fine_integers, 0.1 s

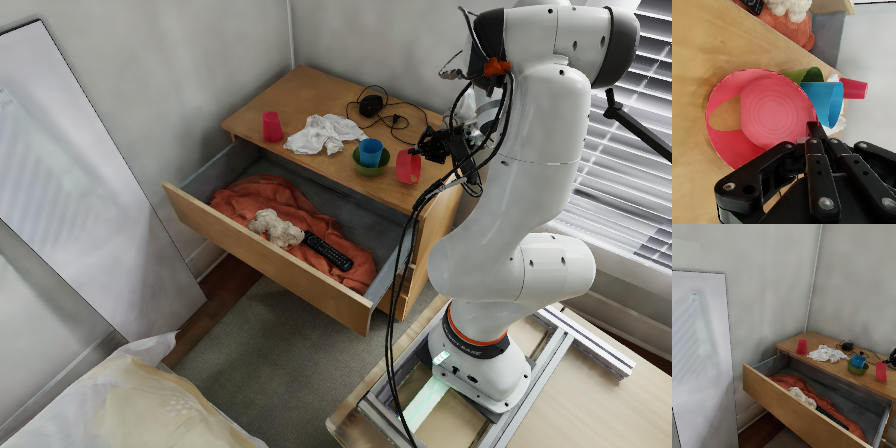R 425 -358 107, 75 38 -55, 49 24 83, 2. Camera -41 436 888, 44 -44 -78, -71 -70 0
42534,-35783,10664,12629,20412,11017,223

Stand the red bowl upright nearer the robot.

42548,-35789,10455,12707,20424,10932,0
